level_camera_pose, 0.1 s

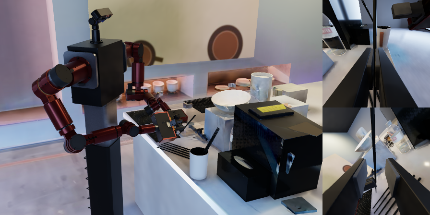R 100 707 1673, 85 10 51, 30 70 -64, 29. L 111 772 1776, 41 26 -87, -90 0 -43, 2. Camera 915, 0 34 94, 100 0 0
R525677668585510551530570436029 L528693694541526413410500457002

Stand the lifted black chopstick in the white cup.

L528693694541526413410500457000
